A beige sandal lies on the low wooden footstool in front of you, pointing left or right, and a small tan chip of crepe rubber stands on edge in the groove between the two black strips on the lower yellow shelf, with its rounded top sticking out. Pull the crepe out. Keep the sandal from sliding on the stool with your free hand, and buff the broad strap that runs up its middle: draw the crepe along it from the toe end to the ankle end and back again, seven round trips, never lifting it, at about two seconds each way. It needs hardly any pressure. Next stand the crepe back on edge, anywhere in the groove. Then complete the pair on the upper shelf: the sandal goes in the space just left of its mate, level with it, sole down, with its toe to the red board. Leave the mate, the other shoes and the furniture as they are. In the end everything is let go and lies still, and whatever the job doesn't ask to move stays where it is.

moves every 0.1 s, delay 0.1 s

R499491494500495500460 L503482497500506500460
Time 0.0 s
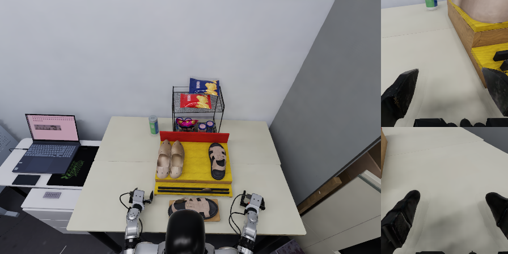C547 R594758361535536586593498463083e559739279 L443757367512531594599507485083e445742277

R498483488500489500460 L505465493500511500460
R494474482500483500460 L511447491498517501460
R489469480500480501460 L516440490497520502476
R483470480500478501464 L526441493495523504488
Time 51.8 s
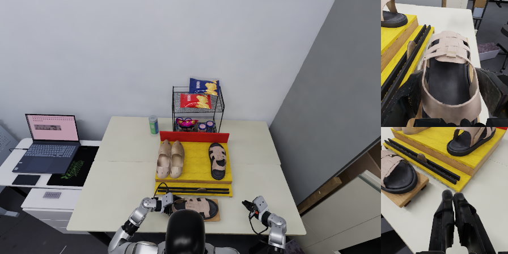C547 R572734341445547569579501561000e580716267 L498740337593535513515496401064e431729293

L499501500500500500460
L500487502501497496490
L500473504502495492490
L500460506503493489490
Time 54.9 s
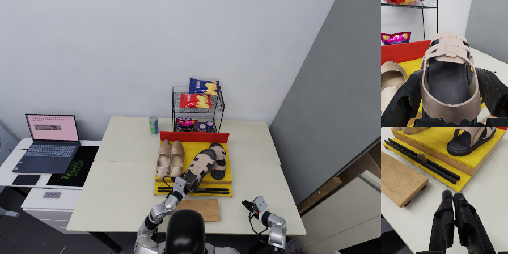C547 R572734341445547569579501561000e580716267 L509712367551505586586494450063e458736308

L517508551491473506490
L515515553490474507490
L512521554489474507490
L505530545490480506490
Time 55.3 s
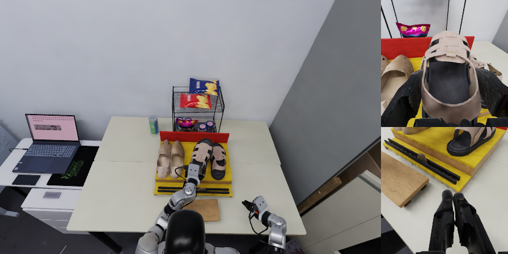C547 R572734341445547569579501561000e580716267 L516714385522518596598493479063e476729317

L498535537491485505490
L494530523494492504490
L497521514497497504490
L501506506501500503490
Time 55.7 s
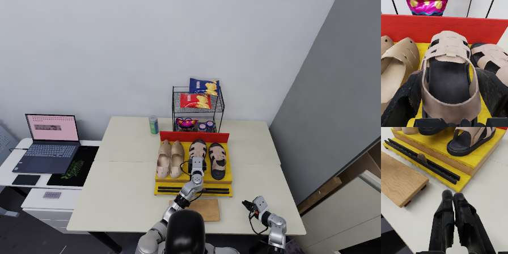C547 R572734341445547569579501561000e580716267 L515727397504532595600495497063e484721320

L503494503504501503490
L505487501505501503490
L507486501505502503490
L506487501505501504490
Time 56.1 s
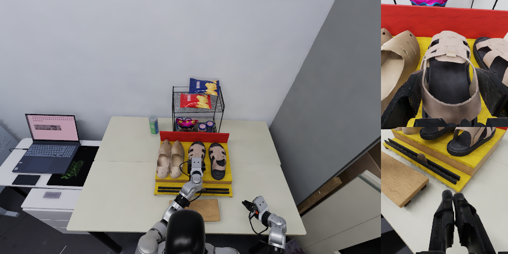C547 R572734341445547569579501561000e580716267 L514731398503535594600494499063e484721320

L506487500505501503490
L505490500504501503490
L504494499503501502490
L502496500
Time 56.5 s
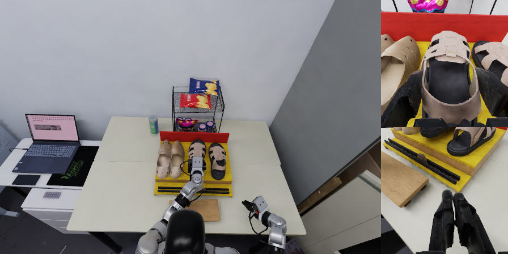C547 R572734341445547569579501561000e580716267 L515729398503532595600496499063e484721320

L501498500
hold
hold
L500504500499500499490
L501509500497501499490
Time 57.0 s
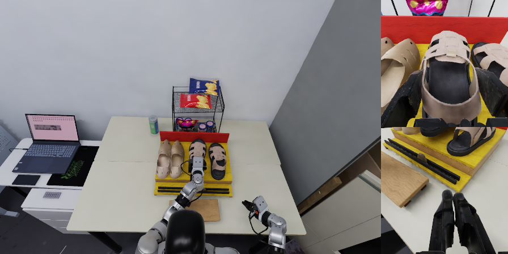C547 R572734341445547569579501561000e580716267 L516728398503531595600497498063e484721320

L501513499497501499490
L501515499496500499490
L501513499497500499490
L501512499
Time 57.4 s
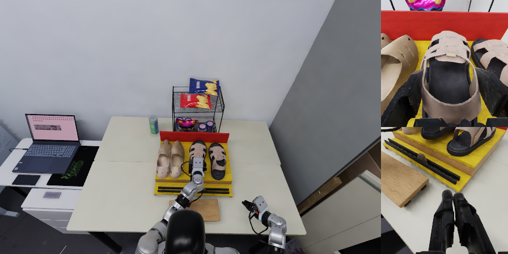C547 R572734341445547569579501561000e580716267 L516731398504533594600497497063e484721320

L500510500
L500512499
L499512499498500500490
L499509499
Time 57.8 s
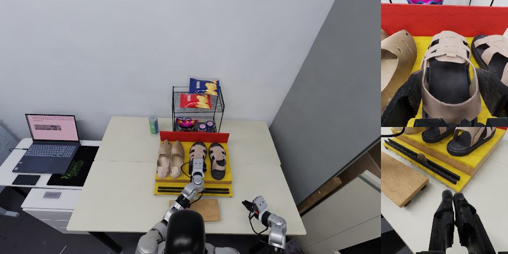C547 R572734341445547569579501561000e580716267 L516734398504534594600496497063e485721319

L499506500
L499504500
L499504500
L499504499
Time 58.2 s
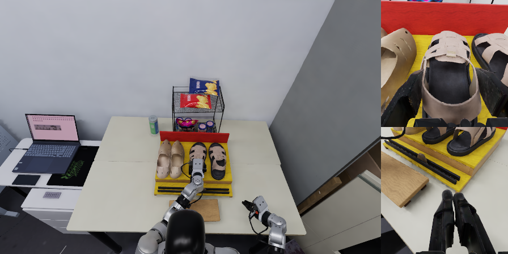C547 R572734341445547569579501561000e580716267 L516734398504534594600496497063e485721319

L500504499
L499504499
L500504499
L500503499
L499503499
L500503499
L500503499
L500503499
L500503500
L500503500
L500503500
L500502499
L500502499
